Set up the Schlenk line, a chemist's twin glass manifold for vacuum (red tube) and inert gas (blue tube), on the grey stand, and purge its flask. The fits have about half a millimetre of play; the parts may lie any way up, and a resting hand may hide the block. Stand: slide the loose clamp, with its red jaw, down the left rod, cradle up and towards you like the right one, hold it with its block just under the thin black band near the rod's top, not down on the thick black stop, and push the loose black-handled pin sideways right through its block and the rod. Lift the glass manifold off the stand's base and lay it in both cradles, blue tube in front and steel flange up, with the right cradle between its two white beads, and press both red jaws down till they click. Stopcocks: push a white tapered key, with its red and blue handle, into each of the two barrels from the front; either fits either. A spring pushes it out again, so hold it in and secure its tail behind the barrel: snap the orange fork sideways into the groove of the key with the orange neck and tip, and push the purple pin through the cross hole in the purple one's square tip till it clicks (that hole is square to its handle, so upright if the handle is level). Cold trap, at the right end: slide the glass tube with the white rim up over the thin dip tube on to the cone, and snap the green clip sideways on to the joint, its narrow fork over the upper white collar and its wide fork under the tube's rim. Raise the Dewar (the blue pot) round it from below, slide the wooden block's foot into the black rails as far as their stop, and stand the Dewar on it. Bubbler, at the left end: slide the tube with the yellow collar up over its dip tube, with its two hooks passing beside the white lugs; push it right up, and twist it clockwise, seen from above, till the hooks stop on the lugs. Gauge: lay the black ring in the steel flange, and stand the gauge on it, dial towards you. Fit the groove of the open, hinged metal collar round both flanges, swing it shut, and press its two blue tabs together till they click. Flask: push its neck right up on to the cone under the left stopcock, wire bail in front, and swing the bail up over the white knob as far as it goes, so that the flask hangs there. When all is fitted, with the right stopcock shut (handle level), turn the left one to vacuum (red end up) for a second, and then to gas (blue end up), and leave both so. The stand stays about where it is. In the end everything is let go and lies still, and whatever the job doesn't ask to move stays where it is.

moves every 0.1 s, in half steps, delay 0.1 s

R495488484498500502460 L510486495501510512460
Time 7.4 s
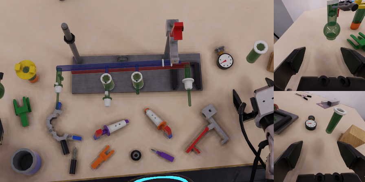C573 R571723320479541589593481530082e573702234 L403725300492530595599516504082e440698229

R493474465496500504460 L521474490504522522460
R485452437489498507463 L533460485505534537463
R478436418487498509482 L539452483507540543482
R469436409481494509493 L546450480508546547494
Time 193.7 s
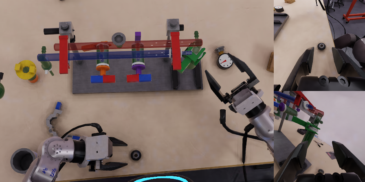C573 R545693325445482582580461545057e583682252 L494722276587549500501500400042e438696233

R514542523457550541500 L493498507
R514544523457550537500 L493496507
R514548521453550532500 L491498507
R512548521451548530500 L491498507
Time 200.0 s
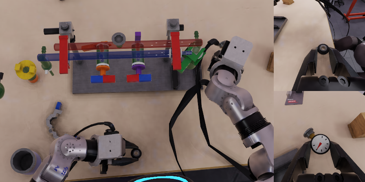C573 R559721340529565570591505458042e567687268 L501721277587550500501499400025e440697236

R500496500 L500496502
L500496502
L500498502
hold
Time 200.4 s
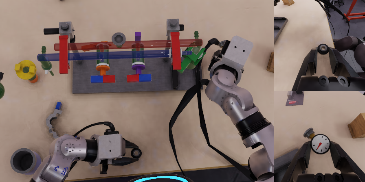C573 R559721340529565570590505458042e568687268 L501721277587549501501499400025e440697236

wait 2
R499490492511490493490 L497474512502496500490
R497480482519480487490 L494448524502492500490
R494466479532468478490 L493422538502488498490
R483456483538460477490 L492412548500484498490
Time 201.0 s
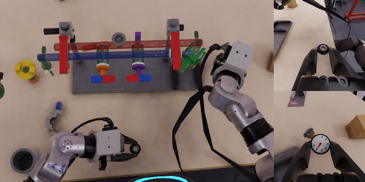C573 R560718337526557578594503466042e573687263 L500713281587549505504502400025e439695240

R479450484542454471490 L489406557498480498490
R479446484543452469490 L487402563496476498490
R477446484543450465490 L485408567496474498490
R479446486541450463490 L482418569494472498490
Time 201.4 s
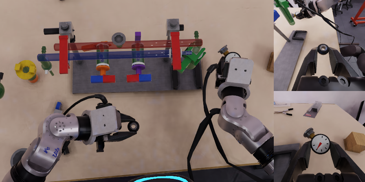C573 R558712334513536592599493489042e579685256 L499697290586548514514504401025e439689249

R479446486539452461490 L480420575494472498490
R481448486537452461490 L478414578496470498490
R479450486536454457490 L477412584496470498490
R483452489534454455490 L477416584494470498490
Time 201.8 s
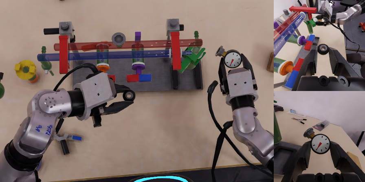C573 R556702332490514599594470514042e584680251 L497680303584547527528504404025e442679260

R485454489532458450490 L477424586494468498490
R487456489528460448490 L477434586494468498490
R489458491524464448490 L478454576496472498490
R491458493522468448490e506476494 L478468569496476498490
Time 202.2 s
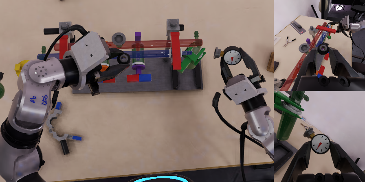C573 R553692330464502593572437529042e586674249 L494664318579546541545503411025e447667268

R491456493520470445490e504472494 L484484553498480500490
R493450493521472441490 L487490543500484500490
R494446494519478435490 L492496527502490502490
R493448493517480435490 L495496516502494502490
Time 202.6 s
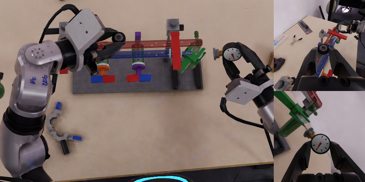C573 R550683329449506586540414530042e587667248 L492662325576546547553501415025e450662270

R493448493513486433490 L497496508
R493450493511490433490 L498496506
R496448496509498433490 L498496506
R496446500507502432490 L500494504
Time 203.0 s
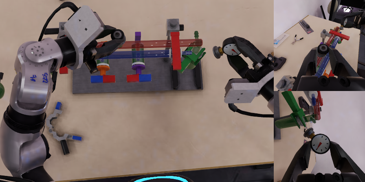C573 R548675327446520582504403526042e587659247 L492662326575546548553501415025e450662271

R500446506505508434490 L500496502
R501448510503514436490
R505446516499522438490
R504442520497528436490
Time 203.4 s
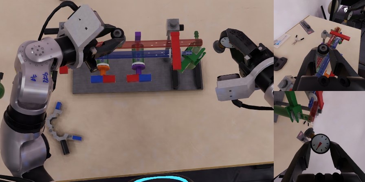C573 R544663327460539583461411523042e584655251 L492661326574546548554502416025e450662271

R512452523496528448490
R522470524493530457490
R526488526492526471490
R516488525496520480490
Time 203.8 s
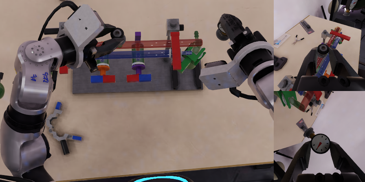C573 R543653330482547586441425529042e580655261 L492661326574546548554502416025e450662271

R517500519495514490490
R513502511496508496490
R511504507498506500490
R507502507
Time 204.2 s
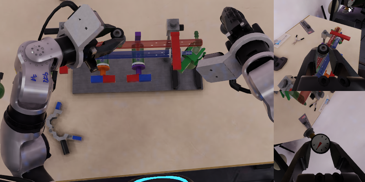C573 R544653331488550586439428533042e577654264 L492661326574546548554502416025e450662271

R506500506
R506500506
R506500504
hold
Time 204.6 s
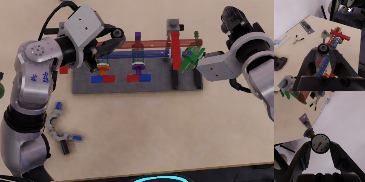C573 R545653332489550586439428534042e577654264 L492661326574546548554502416025e450662271

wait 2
L500506502
L500512502
L500516504
L500516502
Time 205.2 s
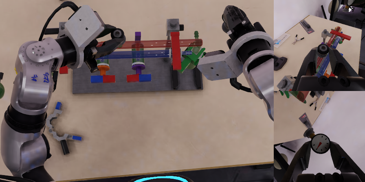C573 R545653332489550586439428534042e577654264 L492663327574546549554502416025e450663271

L500514502
L500510502
L500504502
hold
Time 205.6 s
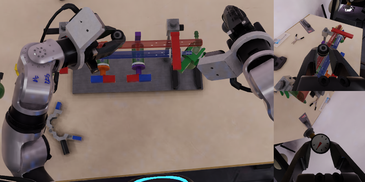C573 R545653332489550586439428534042e577654264 L492665327574546549554502416025e450664271

hold
hold
L498506500
L498510500
L498512500
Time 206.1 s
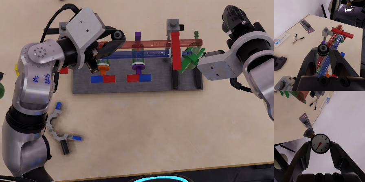C573 R545653332489550586439428534042e577654264 L492665327574546549554502416025e450664271

L500510500500498498490
L500504500
hold
hold
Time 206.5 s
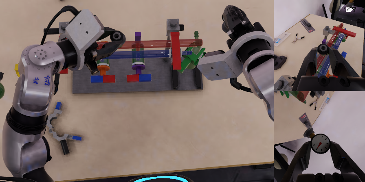C573 R545653332489550586439428534042e577654264 L491667328574546550555502417025e449666270

hold
L500500498500500500514
L500500500500500500510
L500500500500500500507
hold
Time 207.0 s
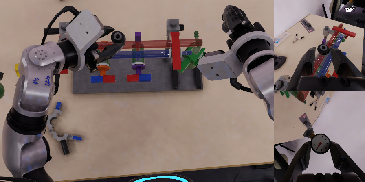C573 R545653332489550586439428534042e577654264 L491667327574546550555502417035e449666270

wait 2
L500500498500500500492
L502502496500500500492
L502502496
hold
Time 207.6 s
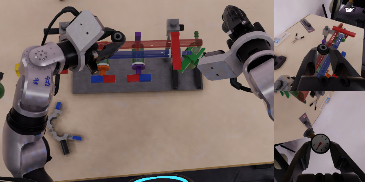C573 R545653332489550586439428534042e577654264 L492667327574546550555502417027e449666270

hold
hold
hold
hold
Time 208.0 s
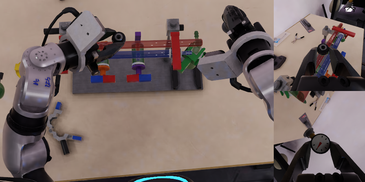C573 R545653332489550586439428534042e577654264 L492667327574546550555502417027e449666270

L500500500500500500508
L500500500500500500508
L500500500500500500505
hold
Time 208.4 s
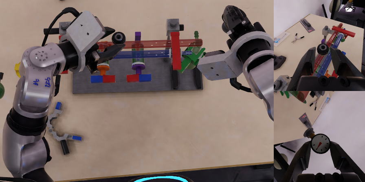C573 R545653332489550586439428534042e577654264 L492667327574546550555502417035e449666270

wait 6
R478500498502494500490 L485490491
R456500496502488500490 L471482482
R418498495504478500490 L454474468
R396494494504470500490 L447472462500498498500
